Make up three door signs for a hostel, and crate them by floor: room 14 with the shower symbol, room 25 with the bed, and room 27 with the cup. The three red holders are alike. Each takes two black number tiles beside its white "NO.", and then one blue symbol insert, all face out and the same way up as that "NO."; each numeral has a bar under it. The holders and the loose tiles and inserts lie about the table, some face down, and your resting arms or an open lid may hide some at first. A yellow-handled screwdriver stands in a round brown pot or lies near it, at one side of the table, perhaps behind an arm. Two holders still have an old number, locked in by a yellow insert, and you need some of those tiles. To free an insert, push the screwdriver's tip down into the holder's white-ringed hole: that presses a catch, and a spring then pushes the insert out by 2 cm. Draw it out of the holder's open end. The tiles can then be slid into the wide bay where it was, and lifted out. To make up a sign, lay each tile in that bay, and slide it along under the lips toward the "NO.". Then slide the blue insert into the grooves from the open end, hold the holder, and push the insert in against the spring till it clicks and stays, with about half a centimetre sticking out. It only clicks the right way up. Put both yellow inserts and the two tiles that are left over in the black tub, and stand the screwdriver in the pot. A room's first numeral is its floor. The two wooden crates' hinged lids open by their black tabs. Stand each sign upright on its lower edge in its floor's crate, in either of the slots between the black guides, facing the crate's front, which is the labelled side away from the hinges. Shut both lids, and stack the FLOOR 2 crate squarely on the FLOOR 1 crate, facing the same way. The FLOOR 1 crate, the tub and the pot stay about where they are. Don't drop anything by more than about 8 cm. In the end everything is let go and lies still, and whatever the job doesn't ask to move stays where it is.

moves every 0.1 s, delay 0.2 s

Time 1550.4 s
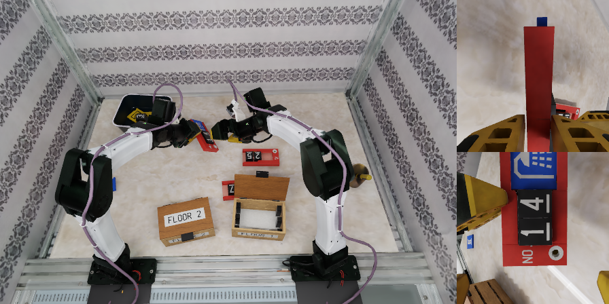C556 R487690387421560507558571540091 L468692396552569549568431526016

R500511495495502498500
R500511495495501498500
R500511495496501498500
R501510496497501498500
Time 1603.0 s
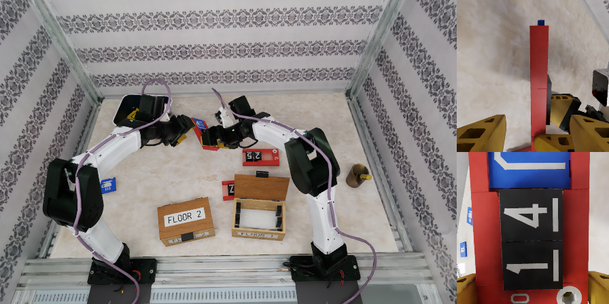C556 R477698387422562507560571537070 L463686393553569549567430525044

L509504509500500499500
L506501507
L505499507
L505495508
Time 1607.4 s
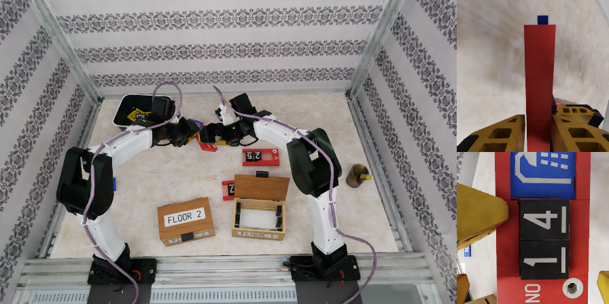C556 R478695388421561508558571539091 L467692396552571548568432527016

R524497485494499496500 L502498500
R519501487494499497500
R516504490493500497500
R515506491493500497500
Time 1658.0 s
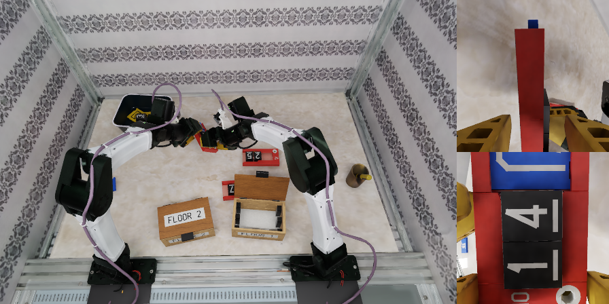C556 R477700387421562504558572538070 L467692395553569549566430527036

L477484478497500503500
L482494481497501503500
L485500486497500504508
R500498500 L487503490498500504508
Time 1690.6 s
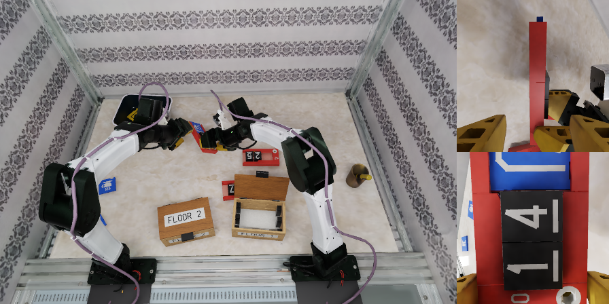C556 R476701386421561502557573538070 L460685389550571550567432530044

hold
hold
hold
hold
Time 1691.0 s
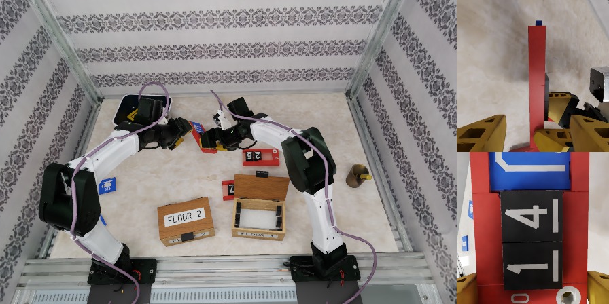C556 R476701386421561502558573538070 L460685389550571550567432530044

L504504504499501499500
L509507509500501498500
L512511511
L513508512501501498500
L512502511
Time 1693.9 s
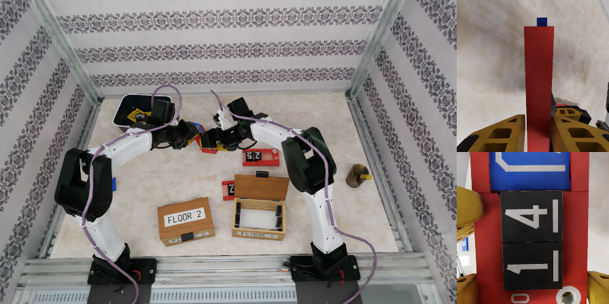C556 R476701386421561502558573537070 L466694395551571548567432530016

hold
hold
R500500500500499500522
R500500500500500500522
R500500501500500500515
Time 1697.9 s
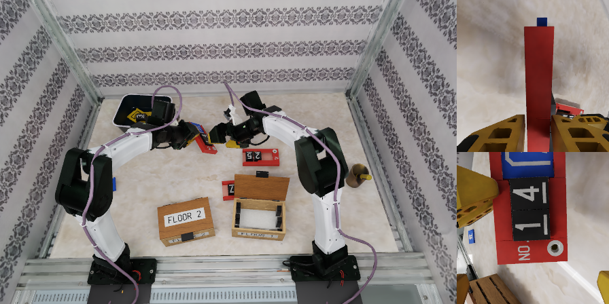C556 R486694385421562501558574534091 L466694395551572548567432530016

hold
R493502504502500501500
R486504506503500503500
R481509505503499502500
R480511503
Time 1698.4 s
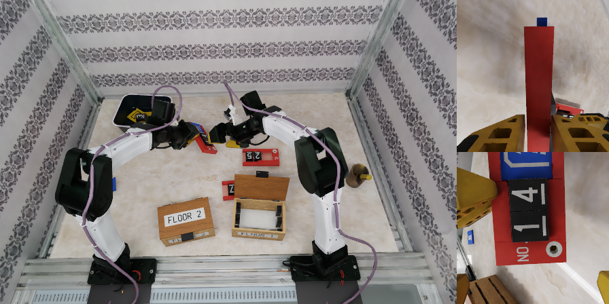C556 R485694386421562502558573535091 L466694395551572548567432530016

R483509502
R487505504
R491501505
R493501504501500502500
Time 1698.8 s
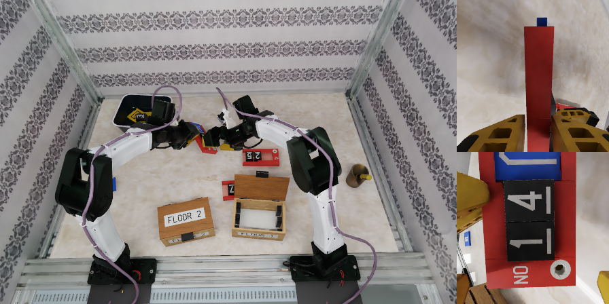C556 R479699385421561501557573537091 L466694395551572548567432530016

R493502503
R492503502
R490503500
R491502500500499501500
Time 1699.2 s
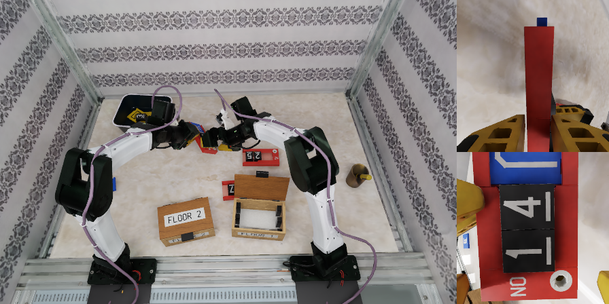C556 R478700386421561501557573537091 L466694395551572548567432530016

R493500501
R496500502
R497497503
R497495503
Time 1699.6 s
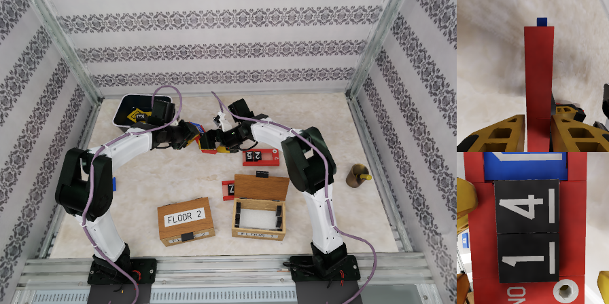C556 R477702385421561500557574537091 L466694395551572548567432530016

R497494503
R497494503
R497494503
R497494503
R497494503
R498496503
R499498501
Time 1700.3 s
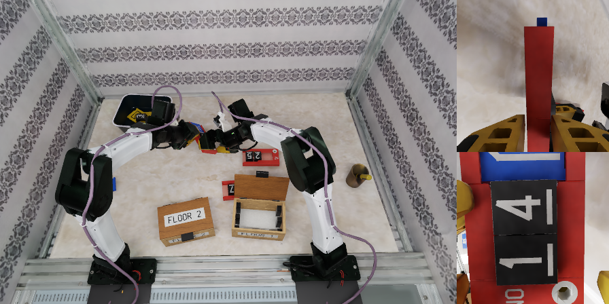C556 R476702385421561500557574536091 L466694395551572548567432530016

hold
hold
hold
R500500500500500500469
R500500500500500500469
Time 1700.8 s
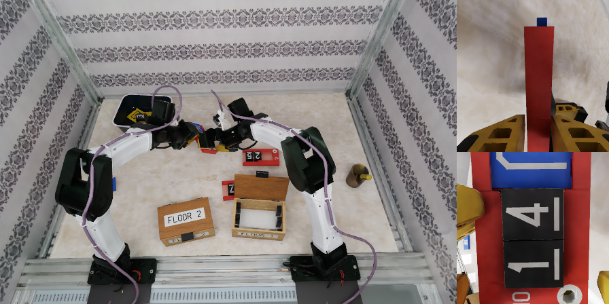C556 R476701386420561501556574537091 L466694395551572548567432530016

R500500500500500500484
R500500500500500500491
R500500500500500500490
R500500500500500500490
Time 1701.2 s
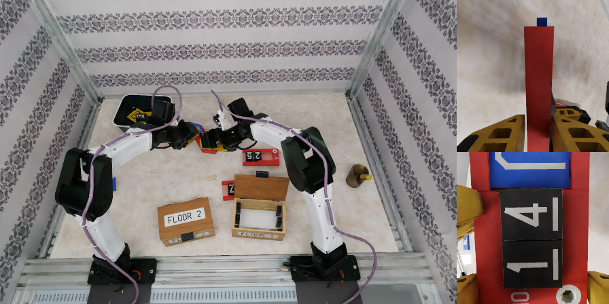C556 R476701386421561501557574537070 L466694395550572548567432530016

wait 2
L500500500500500500522
L500500500500500500522
L500501499499500500515
R500496500 L499505498
R500494500 L499508498497500501500
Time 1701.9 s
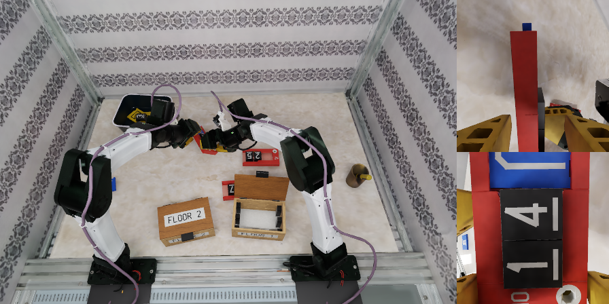C556 R476703386421561500557574536070 L466692395551570550567431528036

R500494500 L500508497497500501500
R500495500 L494505491495501502500
R500495500 L487502485493501502500
R500495500 L482493480494500502500
R500495500 L479483479496500501500
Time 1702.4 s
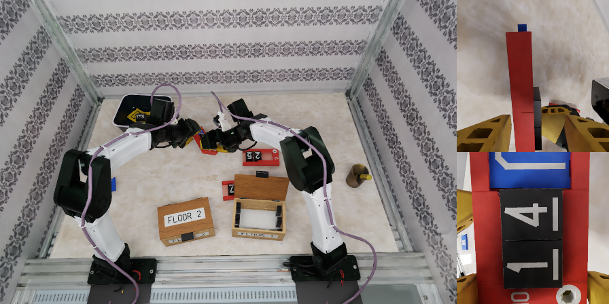C556 R476703386421561500557574536070 L466693395551571549567432529036

R500495500 L479479479
R500495500 L484488481497500501500
R500495500 L486497485497499502508
R500495500 L488503488497498502508
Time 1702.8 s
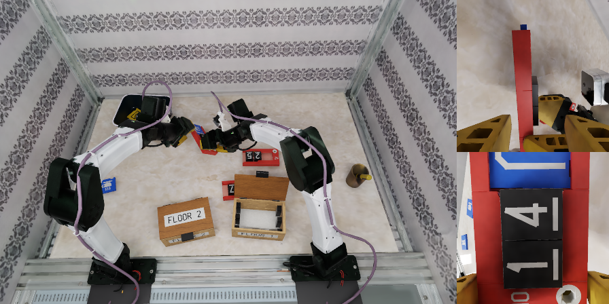C556 R476703386421561500557574536070 L461684391551570550567431528036

R500495500 L487504490497498502500
R500495500 L491509492497498502500
R500495500 L495514493496499502500
R500496500 L498519494495500502500
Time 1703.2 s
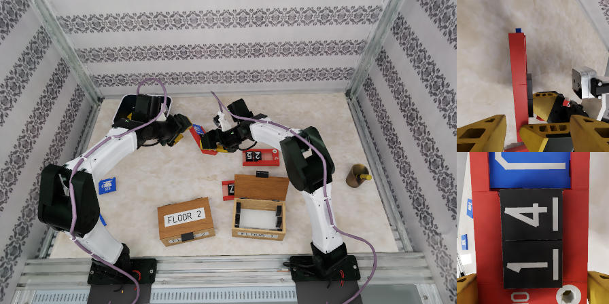C556 R476703386421561500557574536070 L460681390551569552566430528044

R500496500 L500521495495500502500
R500496500 L502523496495500502500
R500496500 L501523496495500502500
R500496500 L500523497495499502500
R500497500 L500523497495499502500
L500523497495499502500
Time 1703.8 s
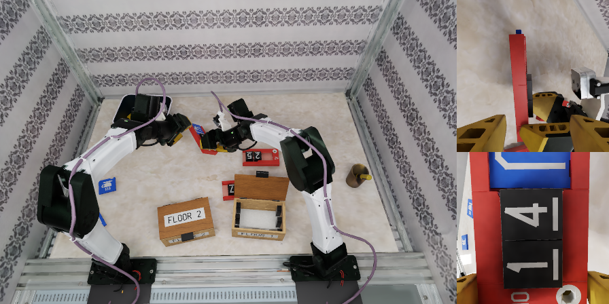C556 R476702386421561501557574536070 L460681390551569552566430528044

L500523497495499502500
L500523497495499502500
L500521497495499502500
L499513498497499502500
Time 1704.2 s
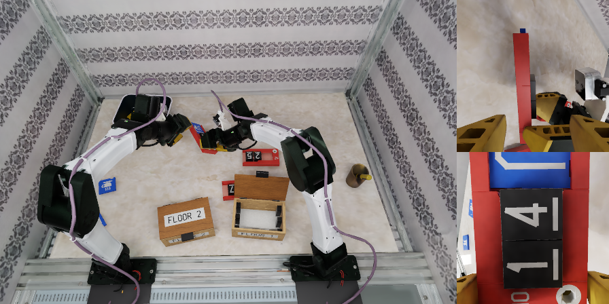C556 R476701386421561501557574537070 L460683390551570551566431529044

L499505500
hold
hold
hold
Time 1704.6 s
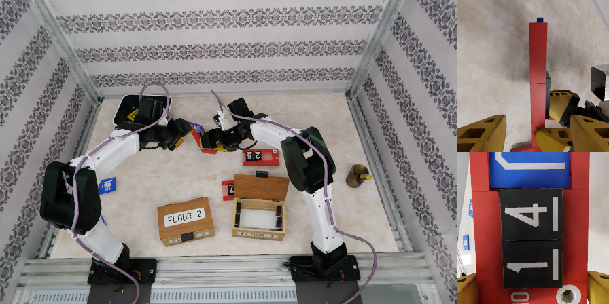C556 R476701386421561501557574537070 L460686389550572549567432530044

hold
hold
hold
L504503504500500499500
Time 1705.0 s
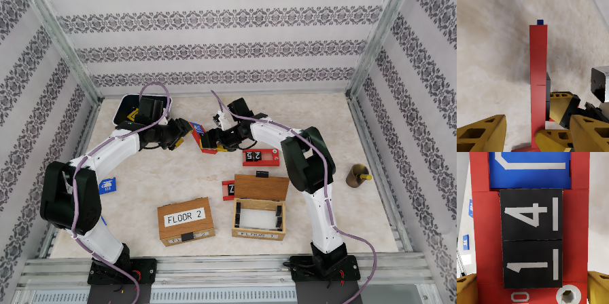C556 R476701386421561501557574537070 L460686390549572549567433530044

L509507509501501498500
L512511512
L513513512500501499500
L511509510
L509504510501501499500
L506499510
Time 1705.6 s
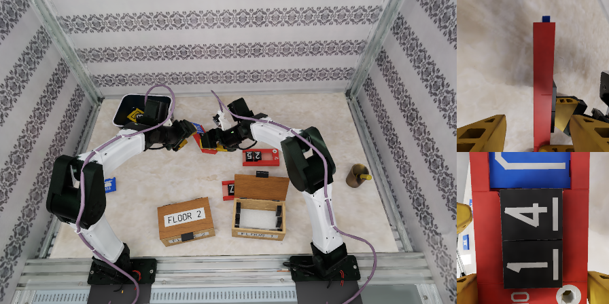C556 R476701386421561501557574537070 L463692391550573547567433531044

L505498510
L506497510502500499500
L507498510
L507499510501500499500
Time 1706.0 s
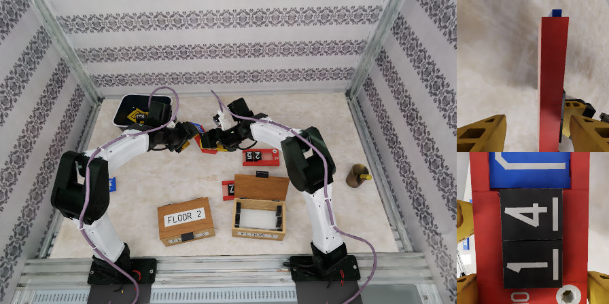C556 R476701386421561501557574537070 L464695392550573547568433531044

L506497510
L505493510
L504489510503500499500
L503489509503500499500
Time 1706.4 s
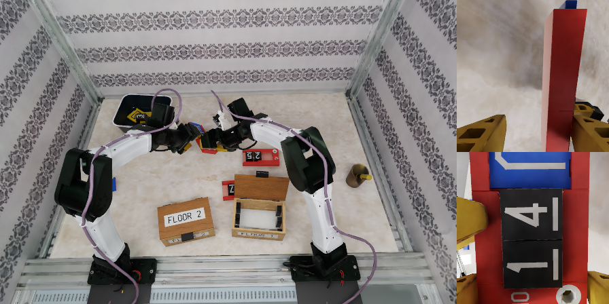C556 R476701386421561501557574537070 L465698392550574545568434533044

L503489509503500499500
L503489509503500499500
L503490507
L502495504
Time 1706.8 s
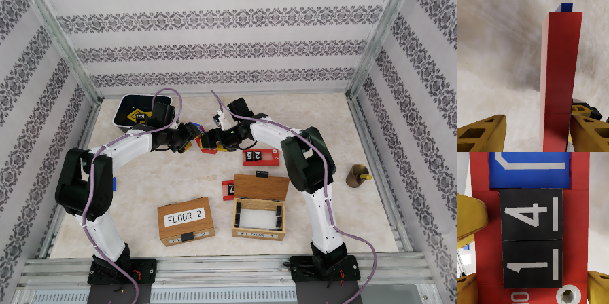C556 R476701386421561501557574537070 L466697393550573546567433532044

hold
hold
hold
hold
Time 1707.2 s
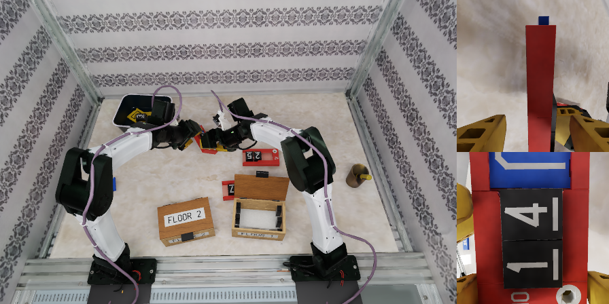C556 R476701386421561501557574537070 L466695395551572547567433531044

hold
L500499500500500500464
L500499500500500500464
L500499500500500500481
L499500500500500500493
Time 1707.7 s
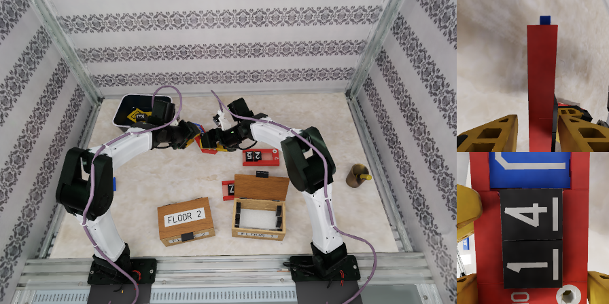C556 R476701386421561501557574537070 L466695395551572547567432531016

L499500500500500500493
L499500500500500500493
hold
hold
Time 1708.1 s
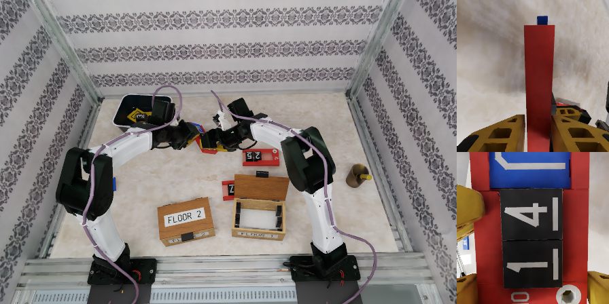C556 R476701386421561501557574537070 L466695395551572547567432531016

R500501500500500500522
R500501500500500500522
R500501500500500500515
hold
L500498500
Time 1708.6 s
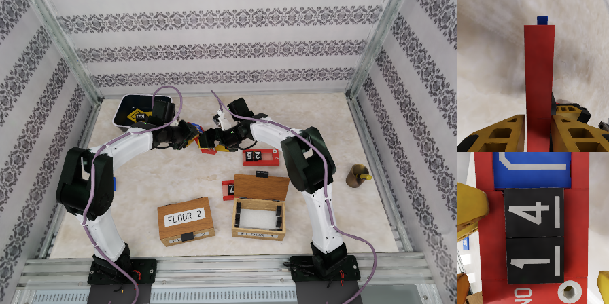C556 R476701386421561501557574537090 L466695395550573547567433531016

L500498500
R509498497498499499500 L500498500
R518495494497499498500 L501498500
R528488494496499498500 L501498500
R534483494496500498500 L501498500
R535482495496501498500 L501498500
